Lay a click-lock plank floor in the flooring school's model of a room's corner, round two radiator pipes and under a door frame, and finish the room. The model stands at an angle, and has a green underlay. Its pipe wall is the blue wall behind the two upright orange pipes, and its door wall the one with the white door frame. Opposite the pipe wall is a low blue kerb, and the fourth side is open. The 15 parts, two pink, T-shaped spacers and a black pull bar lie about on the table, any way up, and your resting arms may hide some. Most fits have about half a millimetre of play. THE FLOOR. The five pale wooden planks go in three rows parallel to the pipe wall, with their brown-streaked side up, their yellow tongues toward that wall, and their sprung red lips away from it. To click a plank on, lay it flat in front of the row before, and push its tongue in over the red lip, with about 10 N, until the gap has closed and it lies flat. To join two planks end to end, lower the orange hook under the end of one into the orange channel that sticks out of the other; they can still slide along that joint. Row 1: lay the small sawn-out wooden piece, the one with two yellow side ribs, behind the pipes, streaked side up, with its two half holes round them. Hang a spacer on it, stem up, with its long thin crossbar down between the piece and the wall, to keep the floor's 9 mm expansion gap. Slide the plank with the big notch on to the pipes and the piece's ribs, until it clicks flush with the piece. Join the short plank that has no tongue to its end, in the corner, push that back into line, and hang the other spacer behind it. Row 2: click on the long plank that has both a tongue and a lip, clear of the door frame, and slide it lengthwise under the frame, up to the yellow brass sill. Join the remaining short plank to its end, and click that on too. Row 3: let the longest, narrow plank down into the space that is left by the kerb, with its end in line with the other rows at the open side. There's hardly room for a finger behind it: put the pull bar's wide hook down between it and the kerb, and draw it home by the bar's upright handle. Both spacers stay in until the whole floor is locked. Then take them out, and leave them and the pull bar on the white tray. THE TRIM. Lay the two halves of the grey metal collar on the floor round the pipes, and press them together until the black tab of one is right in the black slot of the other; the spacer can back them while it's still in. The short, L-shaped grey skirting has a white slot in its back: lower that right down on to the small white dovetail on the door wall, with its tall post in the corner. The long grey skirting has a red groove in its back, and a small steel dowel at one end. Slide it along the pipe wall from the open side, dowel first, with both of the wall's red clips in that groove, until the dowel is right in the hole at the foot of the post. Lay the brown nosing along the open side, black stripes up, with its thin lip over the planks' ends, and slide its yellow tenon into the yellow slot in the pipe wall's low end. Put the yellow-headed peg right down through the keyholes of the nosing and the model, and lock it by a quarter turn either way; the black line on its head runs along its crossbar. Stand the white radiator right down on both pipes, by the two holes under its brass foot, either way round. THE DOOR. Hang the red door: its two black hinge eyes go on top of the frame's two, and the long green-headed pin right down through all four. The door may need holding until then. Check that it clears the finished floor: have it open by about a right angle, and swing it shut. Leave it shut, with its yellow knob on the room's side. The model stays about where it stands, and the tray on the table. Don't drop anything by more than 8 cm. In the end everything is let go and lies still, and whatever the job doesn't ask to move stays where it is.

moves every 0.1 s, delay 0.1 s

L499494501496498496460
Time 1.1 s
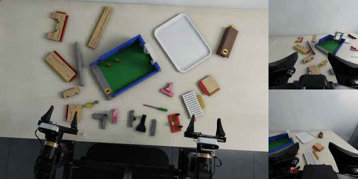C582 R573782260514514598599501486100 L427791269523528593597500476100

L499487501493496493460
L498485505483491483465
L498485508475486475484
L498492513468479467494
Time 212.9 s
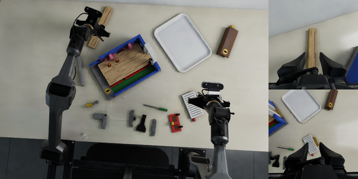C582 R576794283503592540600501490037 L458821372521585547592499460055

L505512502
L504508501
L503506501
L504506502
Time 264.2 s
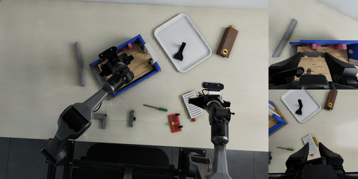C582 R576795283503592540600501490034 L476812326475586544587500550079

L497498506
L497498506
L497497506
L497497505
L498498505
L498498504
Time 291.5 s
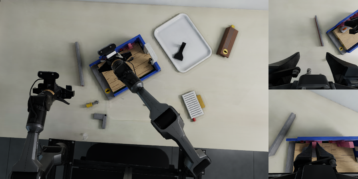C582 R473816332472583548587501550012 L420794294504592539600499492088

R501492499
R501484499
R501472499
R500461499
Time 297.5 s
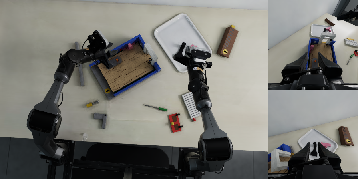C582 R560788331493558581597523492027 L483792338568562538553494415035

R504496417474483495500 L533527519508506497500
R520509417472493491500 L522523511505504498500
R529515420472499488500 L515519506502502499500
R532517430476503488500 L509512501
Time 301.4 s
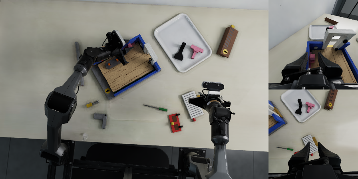C582 R576795283503592539600501490027 L496810345572557540550499413035

L502502502
L502499501
L501499501
hold
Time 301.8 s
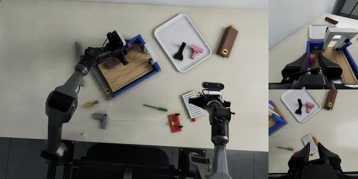C582 R576795283503592539600501490027 L497811346572557540550499413035

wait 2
L501499501501500500465
L501499501501500500465
L501499500501500500481
L500499500500500500485
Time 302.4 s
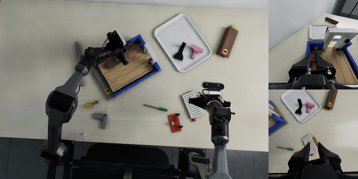C582 R576795283503592539600501490027 L497811346572557541550500413016

L500499500500500500485
L500499500500500500485
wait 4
R496490503501498501540 L499491500
R493480506502496501540 L499483500
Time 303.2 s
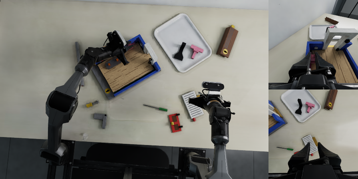C582 R576794283503592539600501490042 L497811346572557541550500413016

R480463515505489503529 L499469500
R468450522508483505510 L499457500
R454444526512475507500 L508441493496499494490
R445442528514470508500 L516432487492498489490
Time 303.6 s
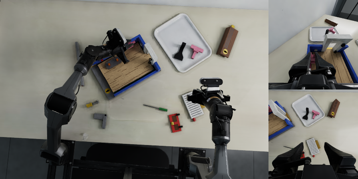C582 R568780290493588547600504506070 L497801346572557541550498414016

R438445527516467508500 L525425476484496484490
R436448526517466507500 L531424467478496481490
R439457523516469506500 L534426457472496479490
R442463520516472505500 L534430453470496479490
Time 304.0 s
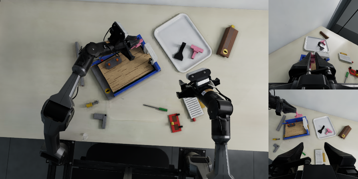C582 R551764298471577557592507538070 L505780340579550536553475419016

R451475518513478505500 L531440453470496481490
R458483518512483504500 L529448455470497484490
R471493516508489503500 L526463461474498487490
R480500514505494502500 L525474466477499490490
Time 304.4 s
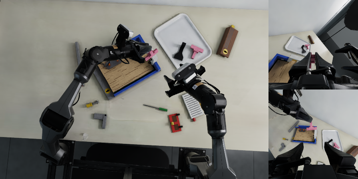C582 R536757303454567558580503560070 L517761326587543525548439437016

R489501510503497501500 L519489478486500493490
R494500507 L514497487491500496490
R496500504 L508499494496500498490
R497500503 L503500498
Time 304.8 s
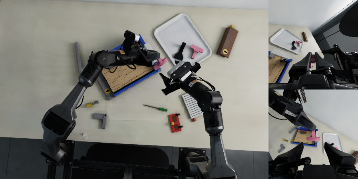C582 R533757305452565559578501563070 L524757318590540518543426448016

R497500503
R498501503
R498500503
R498500503
R497500503
R498500503
R498500503
R498500503
R498500503
R498500503
R498500503
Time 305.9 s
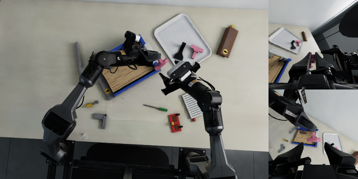C582 R532757305451565558578502563071 L524757318590540518543426449016

R499499502
R499498501
R499498501
R500498501
R500498501
R500498501
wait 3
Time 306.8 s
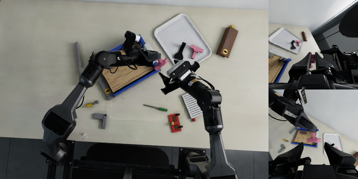C582 R532757306451565558577502563071 L524757318590540518543426449016

hold
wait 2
R496507505
R493511509
R492514511500499500500
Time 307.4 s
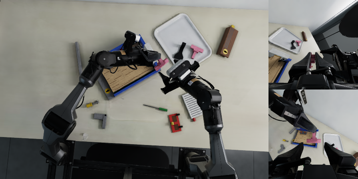C582 R531758307451565558577502563071 L524757318590540518543426449016

R495511507
R496510505
R495510504
R495511505
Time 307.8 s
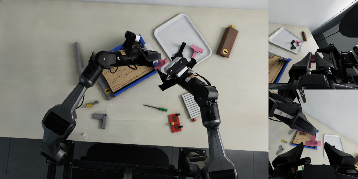C582 R530760310450564558577502564071 L524757318590540518543426449016

R497509503
R497509502
R496509502
R495510503
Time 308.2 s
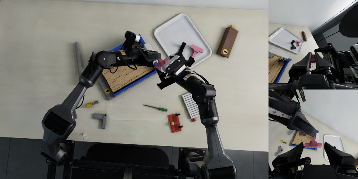C582 R528762311450564558577502564071 L524757318590540518543426449016

R496510503
R498508502
R499506500
R500505499
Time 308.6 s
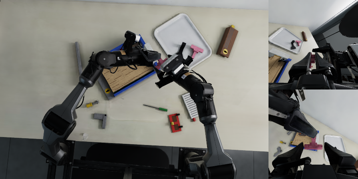C582 R527763313450564558577502564071 L524757318590540518543426449016

R500504499
R500504498
R500504499
R500504499
R500504499
R500504498
R500504498
R500504499
R500503499
R500503499
R500503499
R500503499
R500503499
R500503499
R500502499
hold
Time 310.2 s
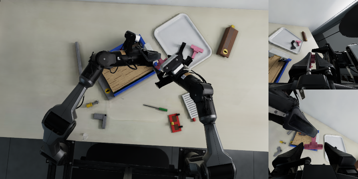C582 R527764313450565558577502564071 L524757318590540518543426449016

hold
hold
R500499500500500500460
R500499500500500500460
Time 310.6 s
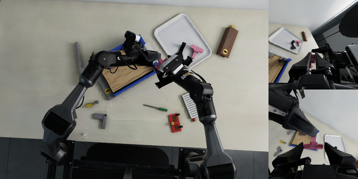C582 R527764313450565558577502564056 L524757318590540518543426449016

R499499499500500500460
R499500499500500500463
R500500500500500500475
R501500500500500500475
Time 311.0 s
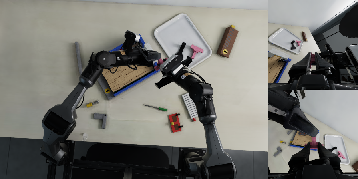C582 R527764312450565558577502564026 L524757318590540518543426449016

R501500500500500500475
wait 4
L500500499500500500521
L500500499500500500521
L500500500500500500515
hold
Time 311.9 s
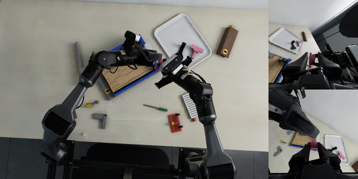C582 R527765312450565558576502564026 L524757318590540518543426449035

L491497499
L483494498
L474490495
L469486493
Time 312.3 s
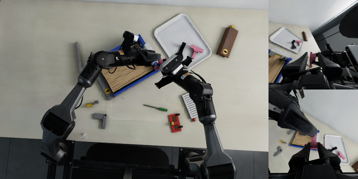C582 R527765312450565558576502564026 L520757318590540519544425450035

R500494505498502500490 L461488493502499504500
R501488510497503500490 L454492494501498507500
R506495529493508498490 L440505495501494514500
R510505545489512496490 L429518496500491520500
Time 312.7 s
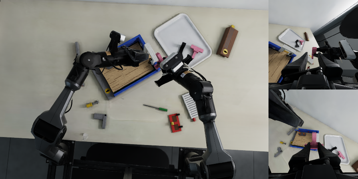C582 R527762316452566557578504562026 L506753317587544522549428451035

R516525557487517495490 L423528495500489523500
R519538561486519494490 L421533494499488524500
R521548558487520494490 L421535491499488524500
R521551556489520494490 L422535488498488525500
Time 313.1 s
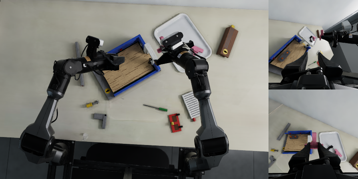C582 R532774336467578554589508544025 L481762315570564532571442460035

R522555551491520494490 L422536485498487525500
R522557547493520494490 L423535482498487524500
R521558541495518494490 L423535479497487524500
R520557537496517494490 L423535478498487524500
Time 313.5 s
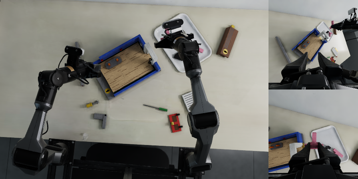C582 R539796351483586549597506523025 L456773309546580538588463472035

R516550530499513495490 L425534476498488523500
R513544524500511496490 L428533475499488522500
R508533517502507497490 L437530477499490520500
R505526512503504498490 L444528478500491518500
